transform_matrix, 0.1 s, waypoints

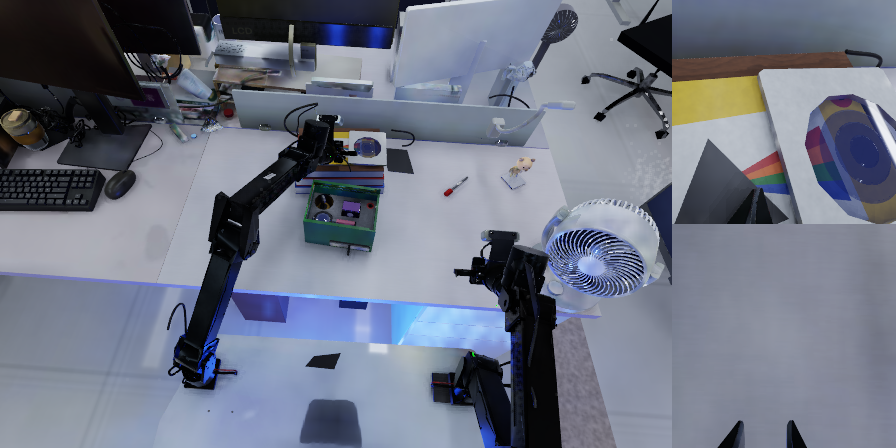R 252 -331 156, 70 -1 -71, -1 -100 0, 20. L 616 16 120, 70 -44 -56, -31 -90 31, 0. Camera -137 9 932, 52 1 -85, 5 -100 2
right matrix: 0.711 -0.014 0.703 0.252 -0.010 -1.000 -0.010 -0.331 0.703 0.000 -0.711 0.156; gripper: 0.020
left matrix: 0.639 -0.309 0.705 0.616 0.045 -0.899 -0.435 0.016 0.768 0.310 -0.560 0.120; gripper: 0.000

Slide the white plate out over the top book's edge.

right matrix: 0.712 -0.017 0.702 0.252 -0.013 -1.000 -0.010 -0.331 0.702 -0.002 -0.712 0.157; gripper: 0.019
left matrix: 0.593 -0.289 0.751 0.623 0.063 -0.914 -0.401 0.076 0.803 0.285 -0.524 0.140
